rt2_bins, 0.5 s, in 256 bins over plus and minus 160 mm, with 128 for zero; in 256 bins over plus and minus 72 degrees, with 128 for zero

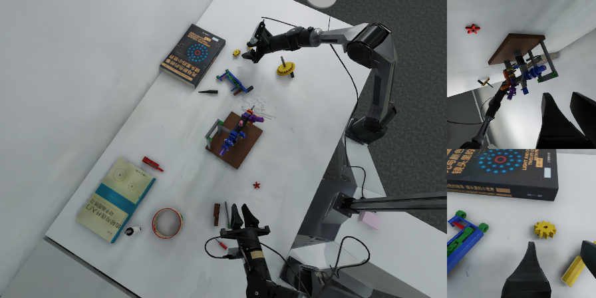R 560 -385 46, 76 9 -64, 12 -99 1, 55. L 281 214 179, 60 -65 -47, 80 48 36, 26. Camera 321 237 876, 13 -22 -97, -87 -49 0

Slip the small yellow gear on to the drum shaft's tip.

0 128 127 128 128 128 128 101 128 128 128 128 128 128 184
